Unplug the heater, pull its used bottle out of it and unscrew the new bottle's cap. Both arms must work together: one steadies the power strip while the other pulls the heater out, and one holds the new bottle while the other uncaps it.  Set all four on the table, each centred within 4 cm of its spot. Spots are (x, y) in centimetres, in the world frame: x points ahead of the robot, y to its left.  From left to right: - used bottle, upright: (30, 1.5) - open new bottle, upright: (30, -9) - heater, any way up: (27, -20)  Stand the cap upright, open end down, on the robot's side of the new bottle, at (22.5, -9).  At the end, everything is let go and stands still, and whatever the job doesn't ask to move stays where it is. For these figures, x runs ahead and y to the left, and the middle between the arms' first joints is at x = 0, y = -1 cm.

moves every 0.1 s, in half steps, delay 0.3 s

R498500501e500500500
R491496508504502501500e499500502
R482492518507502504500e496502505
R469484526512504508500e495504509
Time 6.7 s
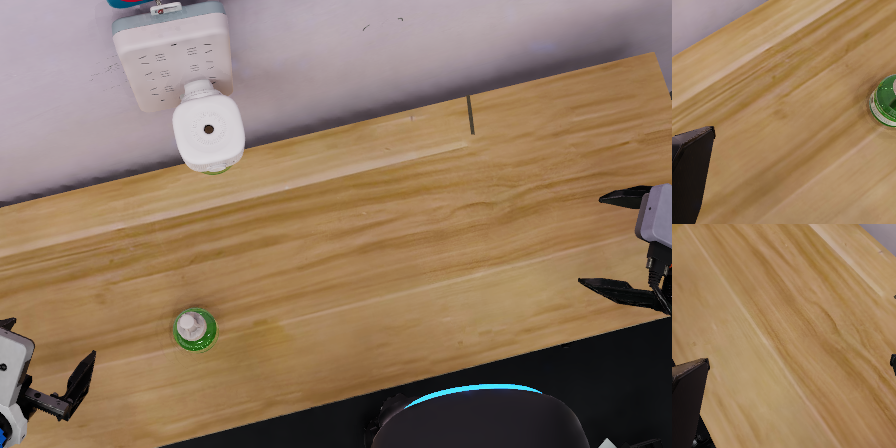C576 R563728305422558525532502595080e590694248 L436730282530563572592501461080e449689216

R459480534514506510500e492504512
R449476539517506513500e492504514
R439468545518508516500e489506518
R432464547520510518500e488506519
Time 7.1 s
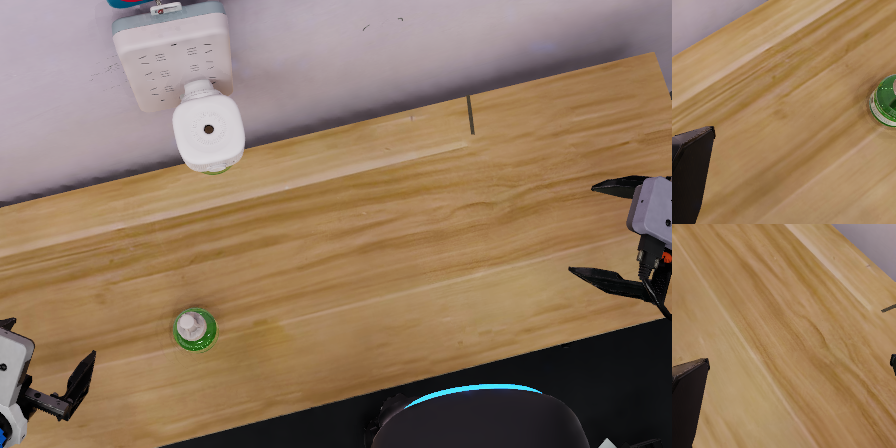C576 R560726309422554530535498594080e589695249 L436730282530563572592501461080e449689216

R426458547520510518500e487506521
R420454545519510520500e485504523
R415450540518512524500e484506525
R415446535515514525500e483504524
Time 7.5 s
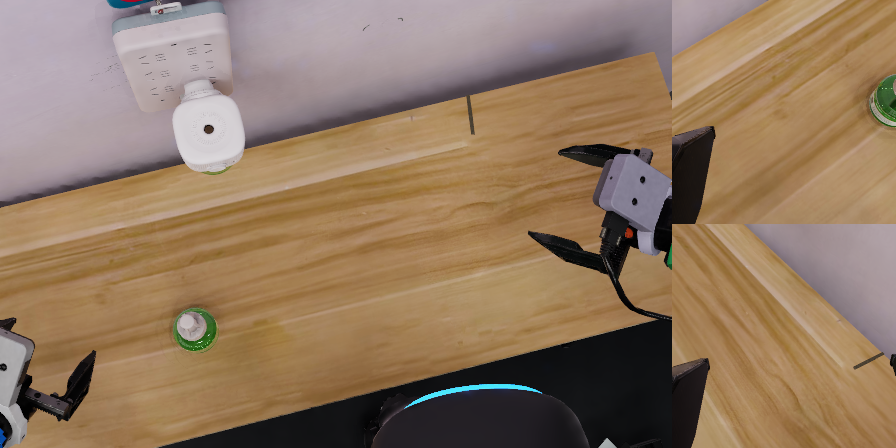C576 R549721317419542541541490591080e587696252 L436730282530563572592501461080e449689216

R412444530514514525500e482504526
R410442524511512526500e479502527
R410444515509512526500e479502529
R412448508505512524500e477500529
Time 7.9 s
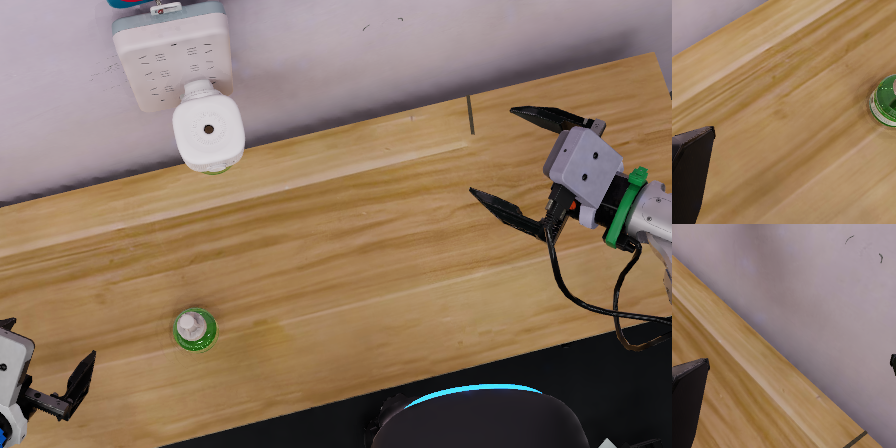C576 R535712325419526552551486585080e585696257 L436730282530563572592501461080e449689216

R415452500502512521500e477500529
R419456493498512520500e477498529
R423462486497512518500e477496529
R427468479494510515500e476496526
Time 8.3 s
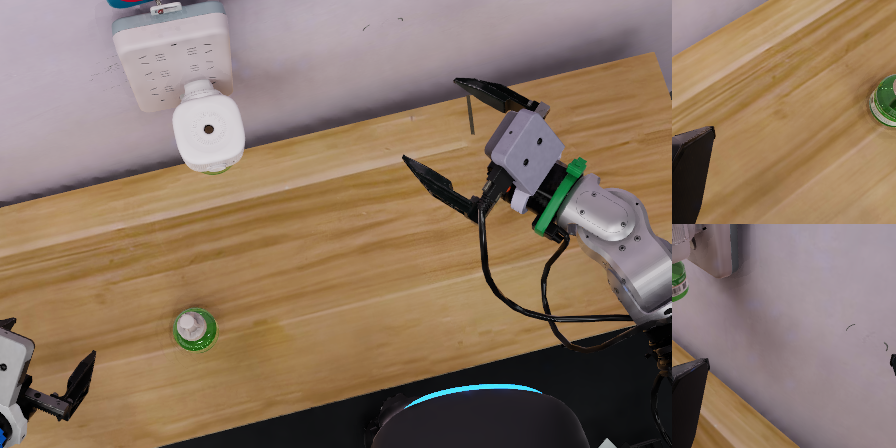C576 R520703328421513560559490580080e581696262 L436730282530563572592501461080e449689216

R431474472493508510500e476494526
R437480467491506508500e476494526
R444486463493506504500e476492524
R449492460491506502500e477492522
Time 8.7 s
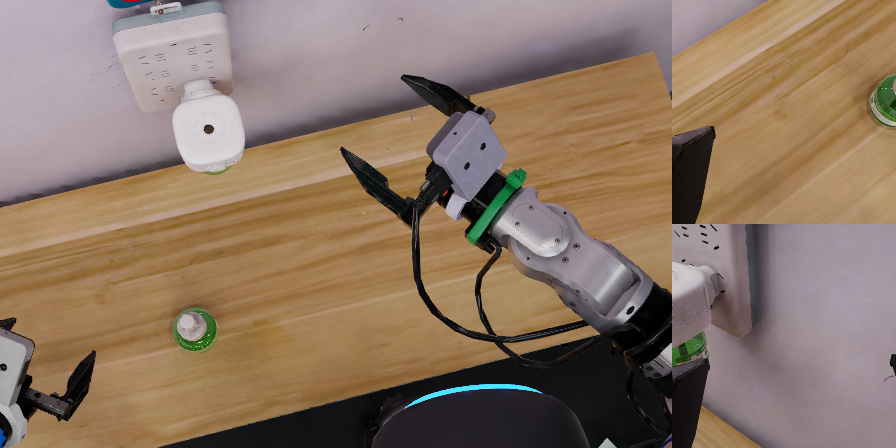C576 R507697325425508566566498575080e577696267 L436730282530563572592501461080e449689216

R456496458492506498500e477492520
R460498457493504496500e478492519
R468500459495502494500e480492517
R474502461495502494500e483492516
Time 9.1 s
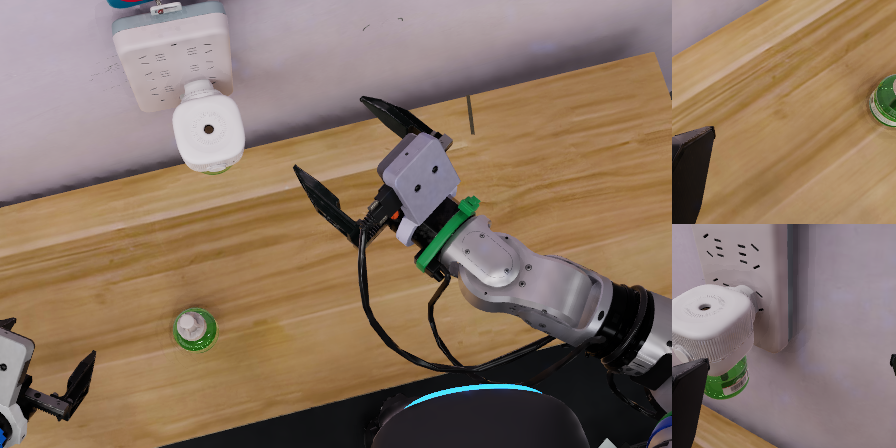C576 R499696319429510569570502572080e573694270 L436730282530563572592501461080e449689216

R479502465498502493500e483492514
R482502468497502495500e484494512
R485500475499500496500e486496511
R487498480499500496500e490496507
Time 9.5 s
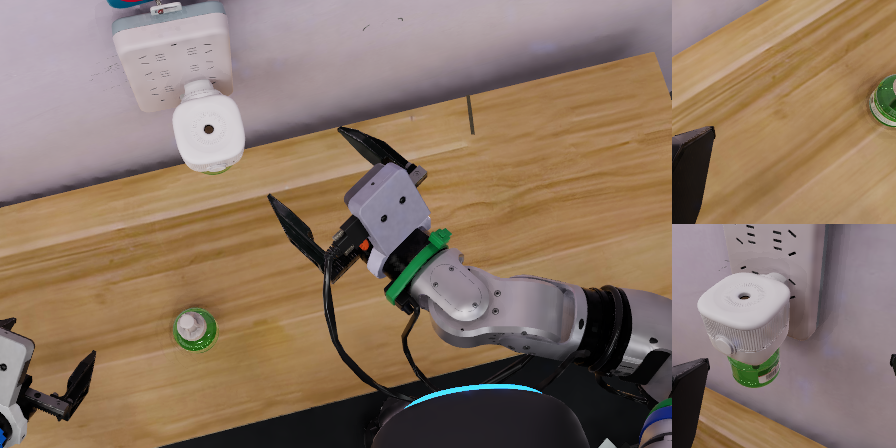C576 R495697313431516571572502570080e570693273 L436730282530563572592501461080e449689216

R491496487e492498506
R494494492e495498503
R495492494
R495490496
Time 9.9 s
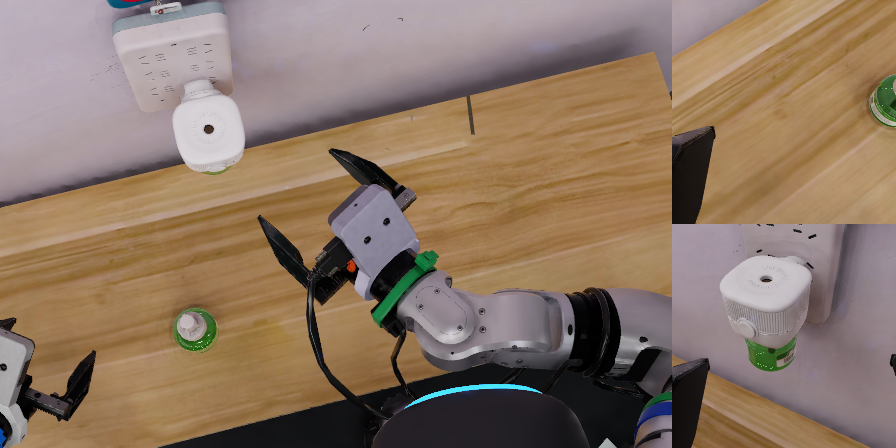C576 R494698310432520571573501569080e569692274 L436730282530563572592501461080e449689216

R495490496
R496492499
R498496499
R498496499
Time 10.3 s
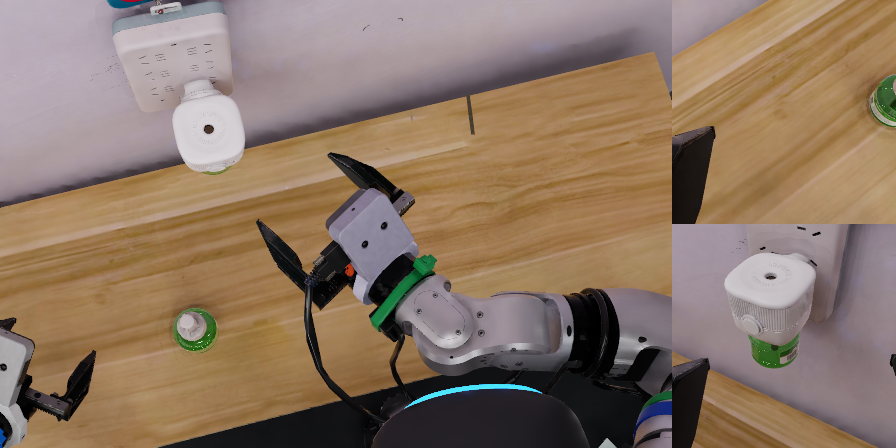C576 R493698309432520571572500569080e569692275 L436730282530563572592501461080e449689216

hold
R491500504500506500500 L516480517507504496485
R484504506497512497500 L530458534513506491485
R481508509495516496500 L541444545518508489491
R482516511493518494500 L543440546518508487483
R482518511492518493500 L542438548520510487484
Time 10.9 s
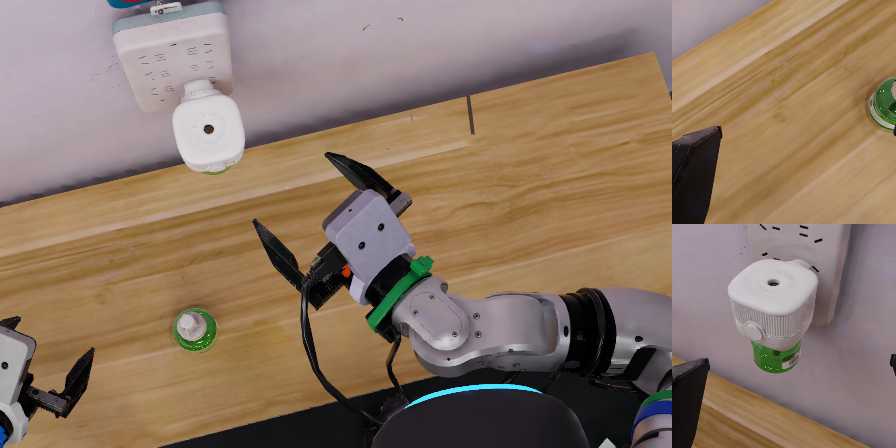C576 R491696309434518572574501567080e566693275 L438728284532560573591500459067e449690216

R484516512492518491500 L541438545518510487491
R484516512492520491500 L541438545518510489484
R484516512493520494500 L541438545518510489485
R484516512493518494500 L541440545518508489491
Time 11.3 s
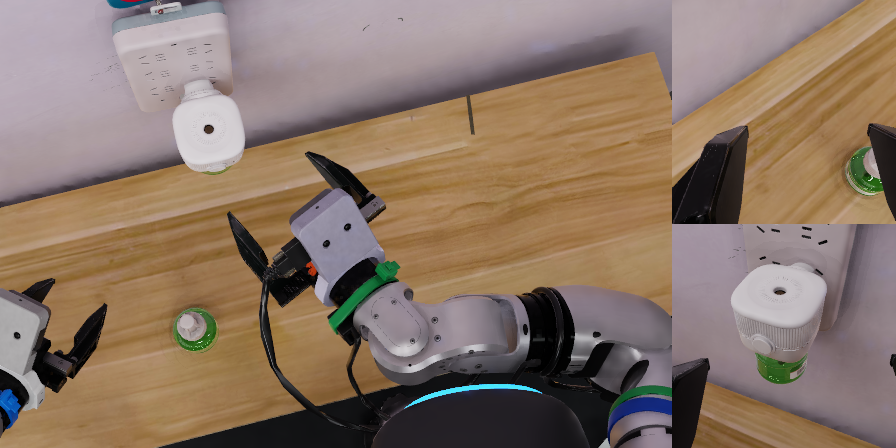C576 R487698310441523578580501560080e558694276 L446718292541549577589498454050e448690219

R486516513493518494500 L541440545518510487483
R483514509493518494500 L545442545517510486484
R483514509493518494500 L544444542516510488491
R483514514493520494500 L545446545516510488486
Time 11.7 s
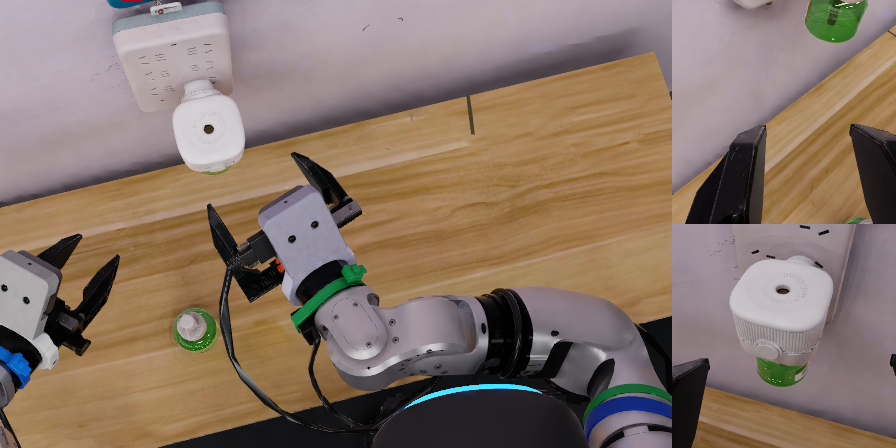C576 R483699312450526583586501551080e549694276 L452707301548536580586498449029e447691225

R486512519493520494500 L544446548516510488487
R491510518495518496500 L538456542514510489493
R491512522497520497500 L535468544509508490492
R488512526497520497500 L537470552509506490494
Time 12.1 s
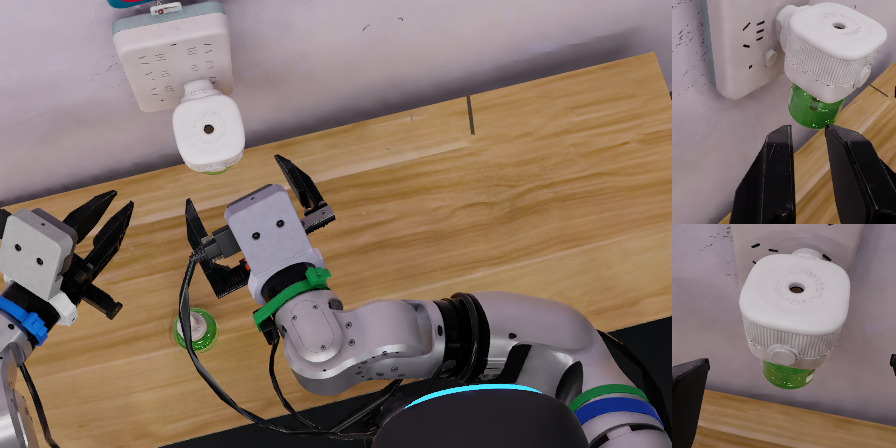C576 R479701313459531586590500543080e542693275 L460697309555524580583499444007e447692232

R489512532499520498500 L535480558507506492500
R496512534501518498500 L528494554504504495500
R499510525500512500500 L515506536
R498508522500508500500 L509506532
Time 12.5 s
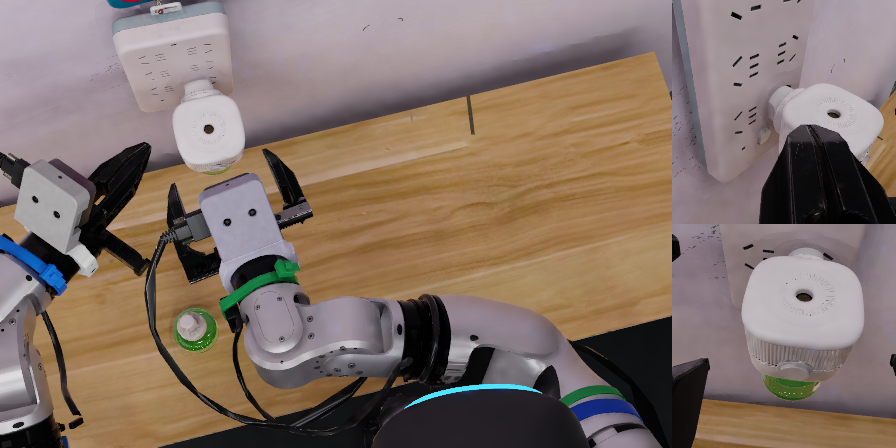C576 R477702316469533589595499533080e535692274 L466691318559515579580498440000e447693240

R494506519500506500500 L507504531
R495504517 L508502529
R497504518 L505502524
R496504515 L504500522
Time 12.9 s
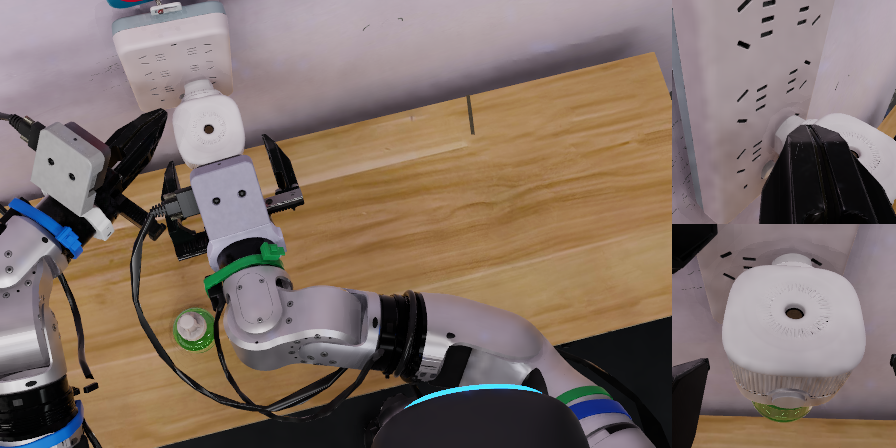C576 R476703320475534591596499527080e532690273 L468692325560514579580497440000e449693247

R494504515 L504498522
R495502509 L506498516
R497502512 L504496516
R494502513 L504494516
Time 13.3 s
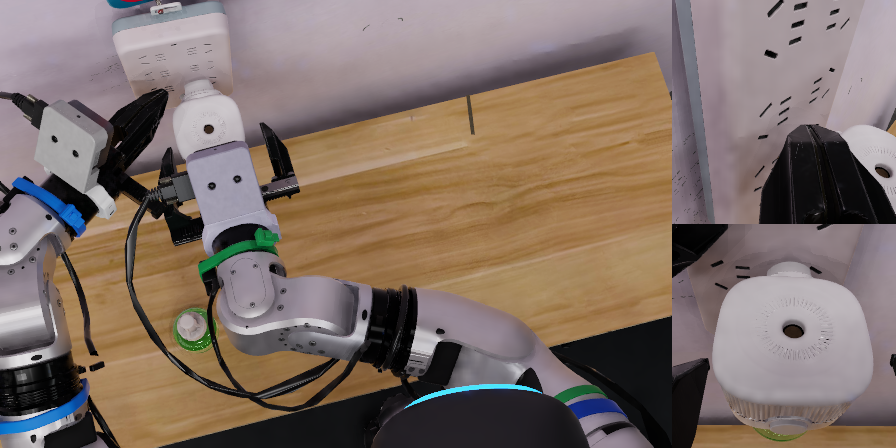C576 R476704323476534591597499526080e531689273 L467693329559515579580497441000e450692251

R494502515 L501494519
R497502512 L502494513
R498500506 L504494509
L502492509
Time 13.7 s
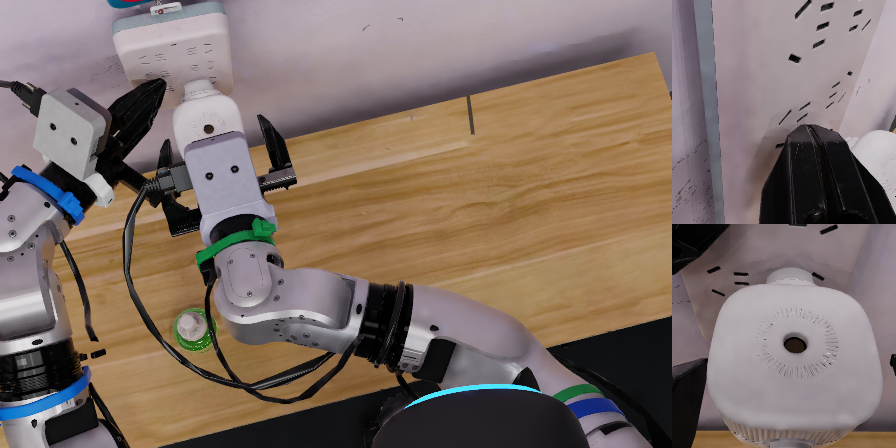C576 R475705325476534591597499526080e530688273 L467693331560515579580497440000e450691253

L502492509
L502492509
L502492509
L502492509
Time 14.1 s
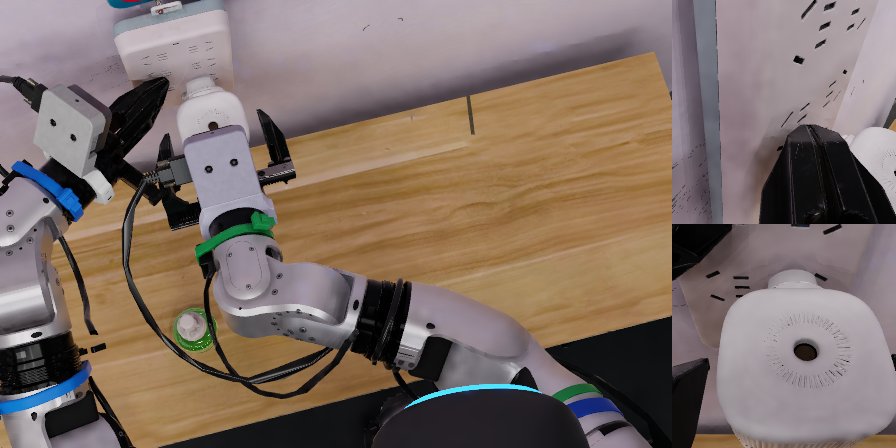C576 R475705326476534591597500525080e529687273 L467693331561515578579496439000e450691254

L502492509
L502492509
R499500498501502498488 L499492512
R499500496500502500488 L494492515
R501500498500502500465 L494492515
R504500501500500500471 L494490515504494501500
R501502498500498500482 L494490515503494503500
R499502498500498500482 L496490515503494503500
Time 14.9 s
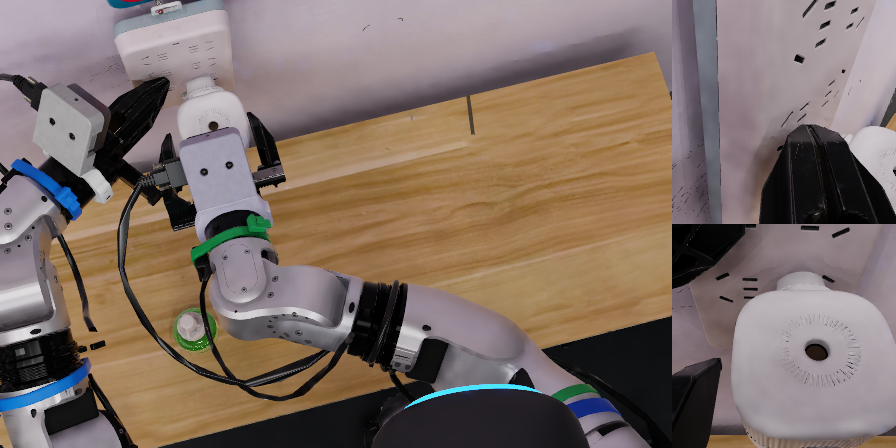C576 R475704326478533592597499524059e529687273 L467693331563514576577495437000e450691254

R499502498500500500482 L494492515503494503500
R501502490 L494490515503492503500
R504504480 L496490515503492503500
R505504470 L496490515503492503500
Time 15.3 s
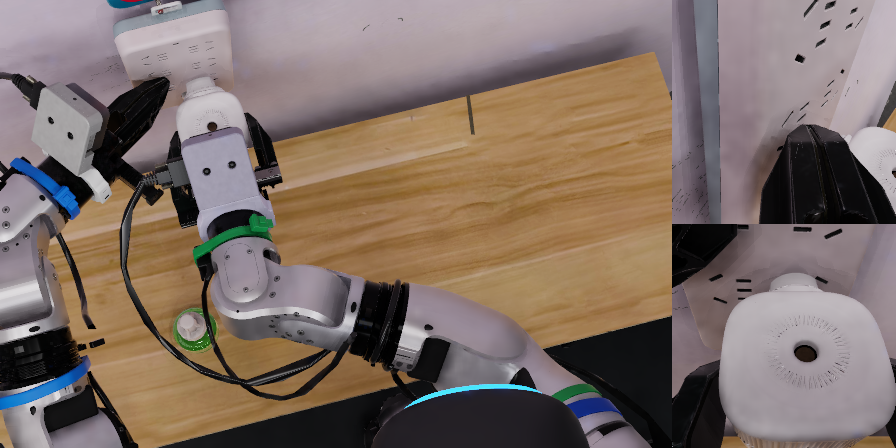C576 R475705326477533591597499525059e529687273 L467693331563514576577495436000e450691255

R502506463 L492490514503492503500
R500510458 L487490515503490503500
R498514456496494499490 L487490517503488503500
R509522463494478492490 L484490499503486503500
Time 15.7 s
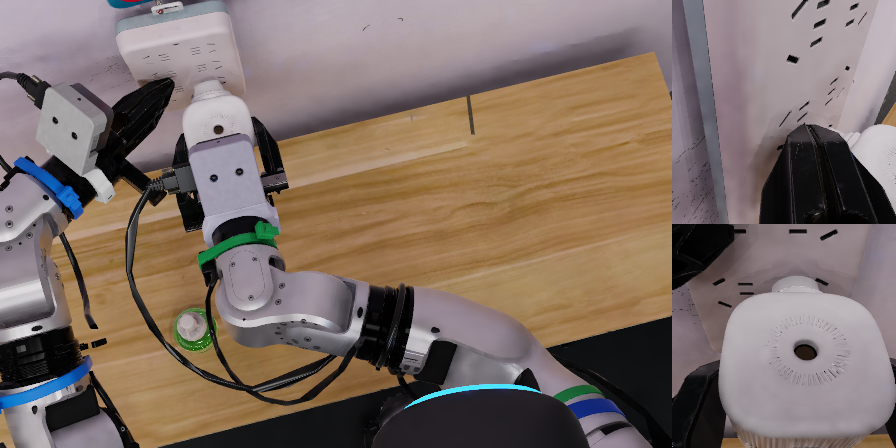C576 R477703324479531593597500522059e531689273 L469694330565514575576495435000e451691254

R529514486496466493490 L494490471503494503500
R540510497496458491490 L498496449504496501514
R532512489492452491490 L507492440506504500509
R530512484493450494490 L508500438506502500525
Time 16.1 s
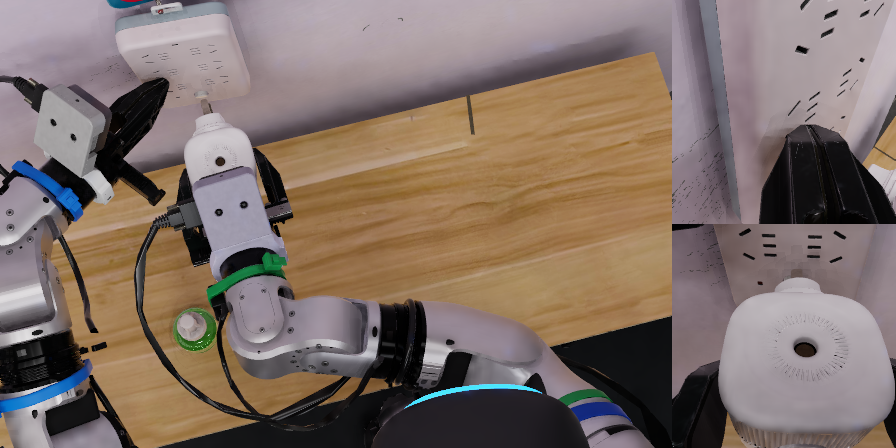C576 R480707320472534590595496531059e537692273 L465696329559517579581496441000e450692251

R536518485493452494490 L508508436506504500519
R538522484495456496490 L520518439506504502528
R536522483496458499490 L528526446503504503519
R527514487498470501490 L528520462503504503510
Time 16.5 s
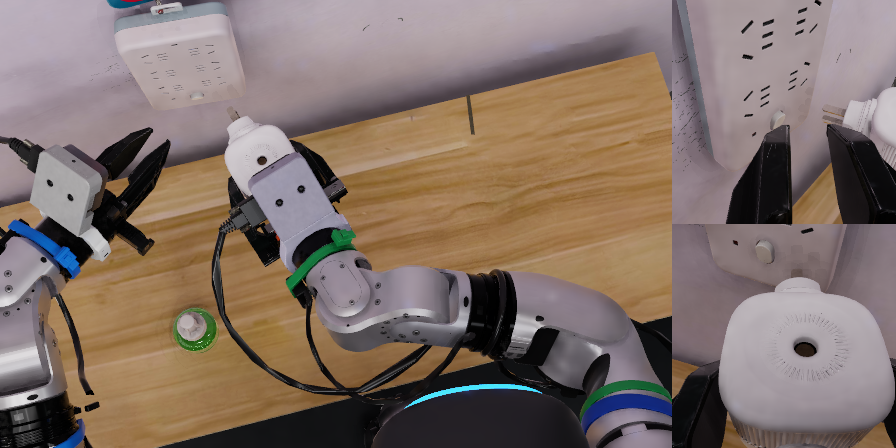C576 R488711319450539577582492557059e554692277 L465700317559518579581496441026e449695240

R522510488501472504490 L532526470503504505516
R526514489500472506490 L539536468500504506515
R537518496501474504490 L546544465496504507509
R531516494501472504490 L553546470496504507516
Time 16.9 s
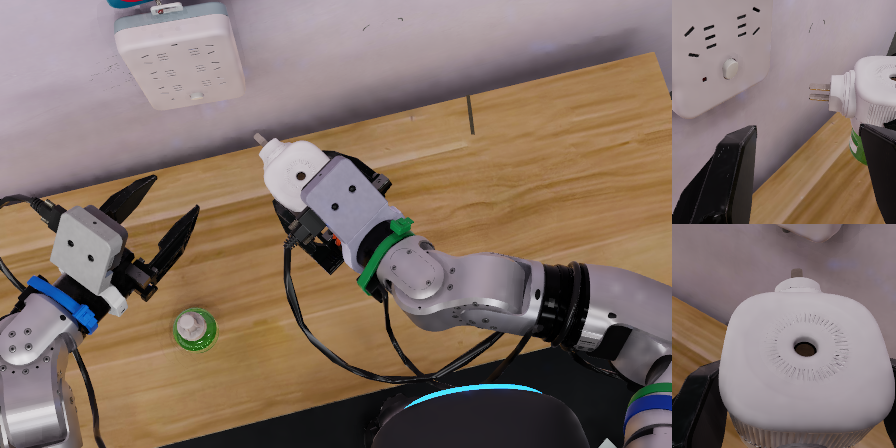C576 R493716315435543562566493574059e567690277 L469705308559519578580496440050e452698230

R531514494503472505490 L558548473496506507514
R537518496503474503490 L562552472496506507508
R525508501503484503490 L545534482498504506500
R520506504503484503490 L550532485499504504507
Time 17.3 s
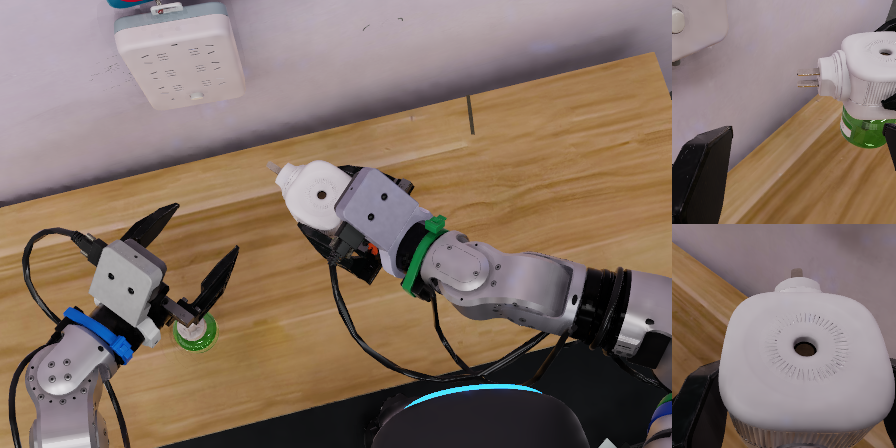C576 R500721313424543549552494585059e574689274 L476714302559524577580497440071e455700224

R524506503501480504490 L558538486497504503507
R532512505501478502490 L566548482497504503500
R523506507503486503490 L550534487
R514500508503488503490 L546526493
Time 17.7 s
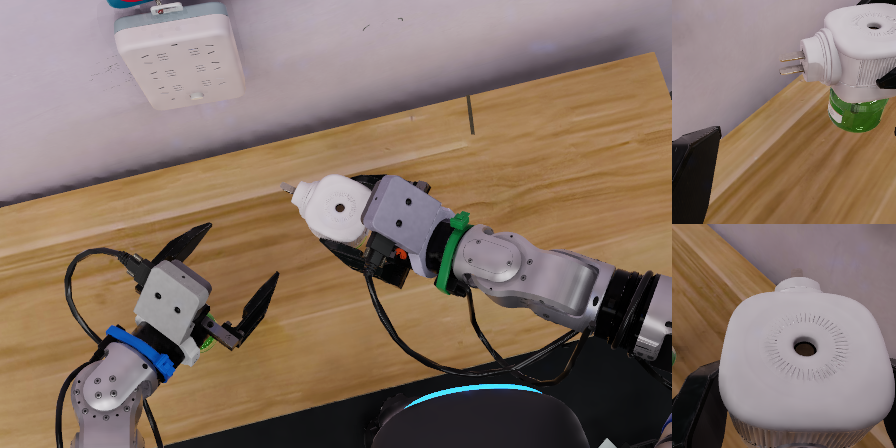C576 R503724311418542538539495592059e577688272 L484722299559528576579497439078e459702221

R512496510501490502490 L543524496
R513496512501490502490 L544522498
R509492513503492503490 L540518499
R508490515503496503490 L536514498
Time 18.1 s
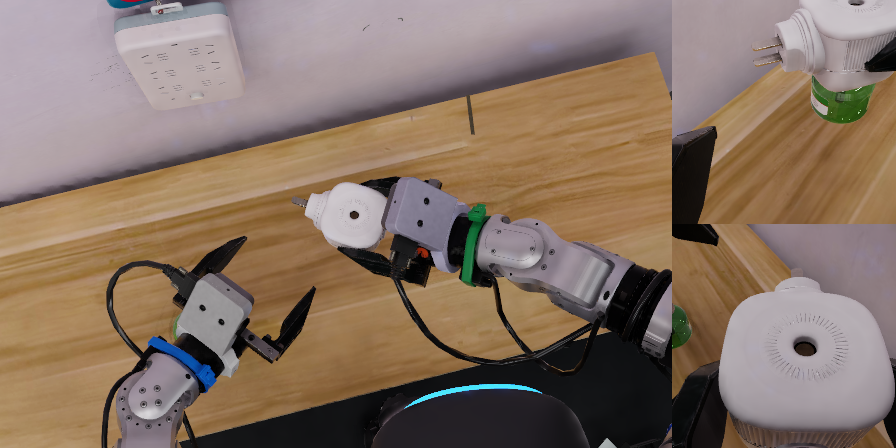C576 R506727310414542528529495596059e578688272 L491728297559530575579498439078e463704220

R505490512503496503490 L532510497
R505490512 L530508498
R504490514503498503490 L527506500
R504488514 L527506500
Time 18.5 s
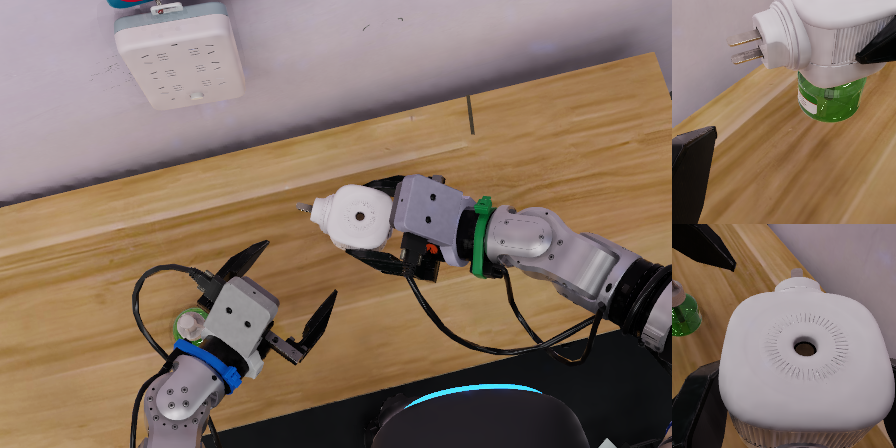C576 R507727310412542522523495597059e578688272 L495731297558530575579499439078e465705220

R504490514501498502490 L528506498
R504488514 L523504499
R506488516 L520500497
R504488514 L517496499
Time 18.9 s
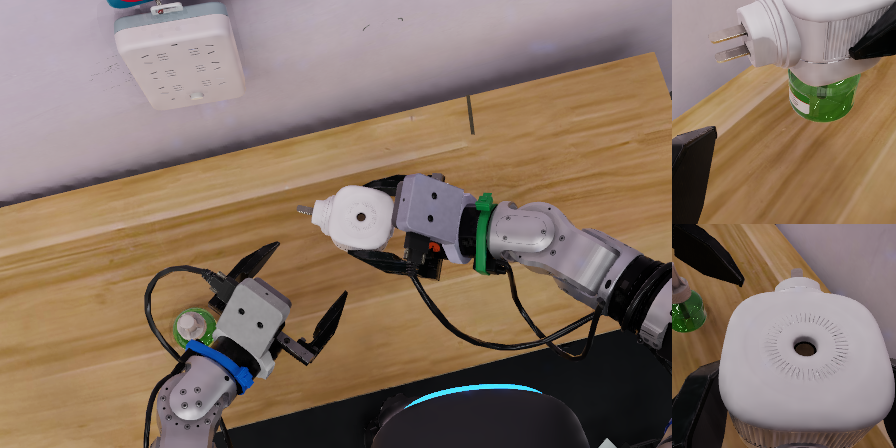C576 R507727310411542519519495598059e578688272 L497733297558531575579499439078e466706221

R504488514503504503490 L517494499
R502490513 L517496499
R503490511 L515496498
R502494509 L511496499
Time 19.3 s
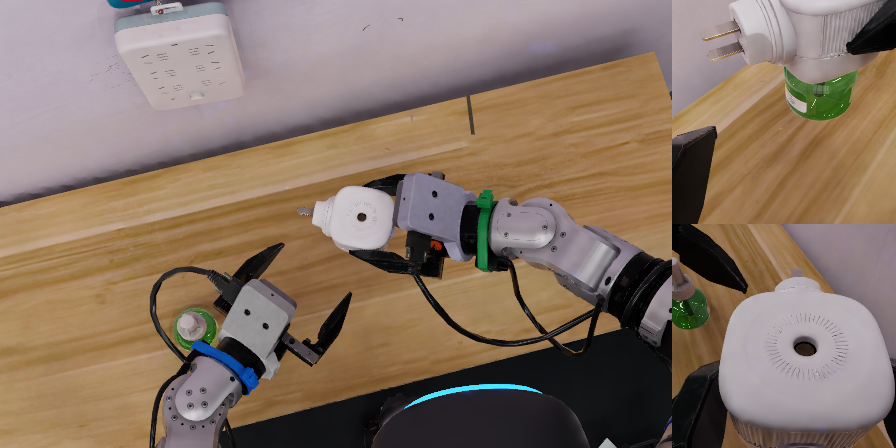C576 R507727310411542518518495598059e577688273 L498733297558531575579499439078e467706221

R501496502 L506496500
L504496499
hold
hold
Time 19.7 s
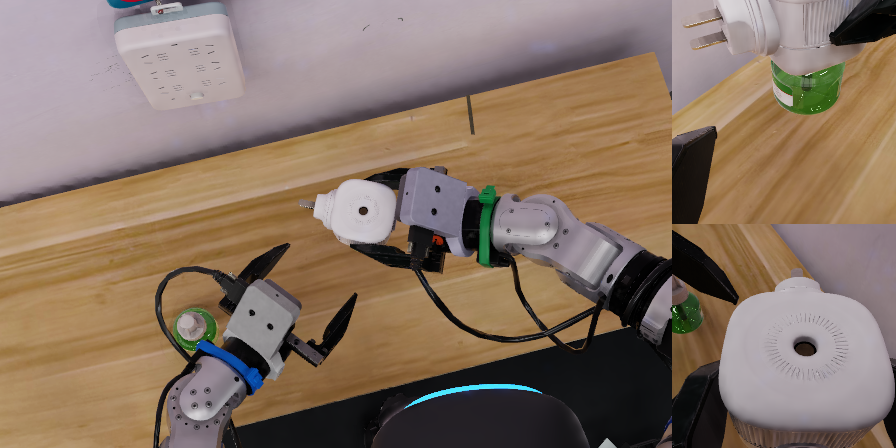C576 R508726312411541520519494598059e578688273 L499733297559530575579498438078e467706221

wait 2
L513510512
L524520526
L528528533
L526532531
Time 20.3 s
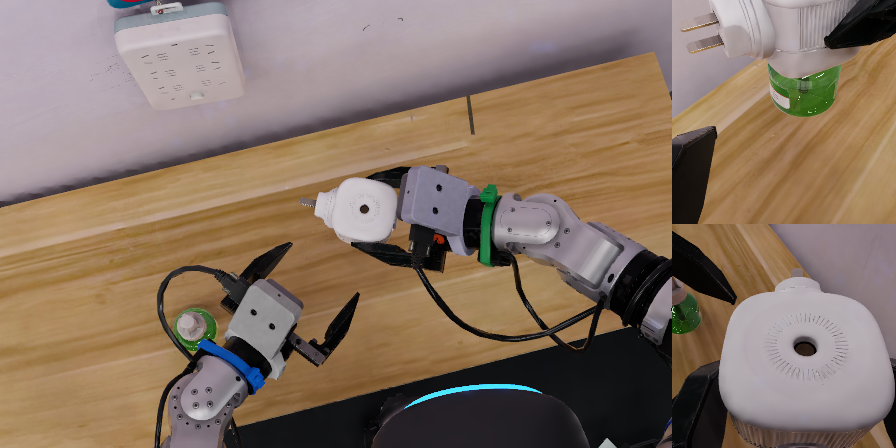C576 R508726312411541520519494598059e578688273 L500733298560529574578498438078e468707222

L526528526
L524524524
L516516515
L513512514498502501492
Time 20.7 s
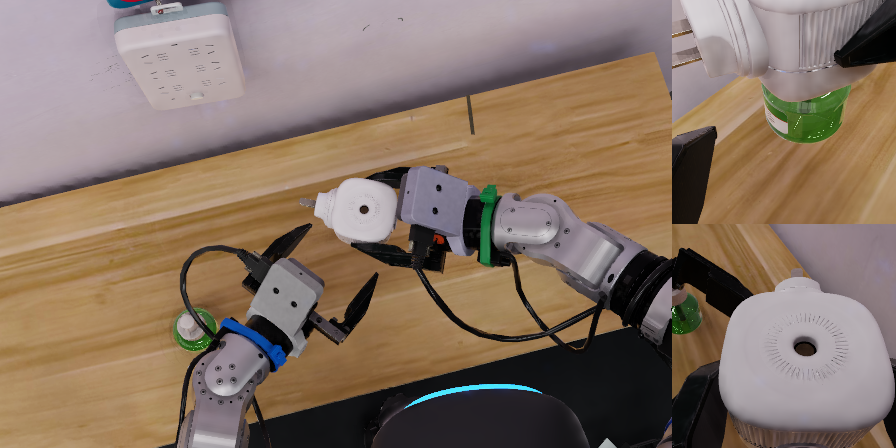C576 R508726312411541520519494598059e578688273 L506737304560529575578498438078e471709228

L513508514498502501492
L512508516498500501495
L510506509
L508506509500500500494
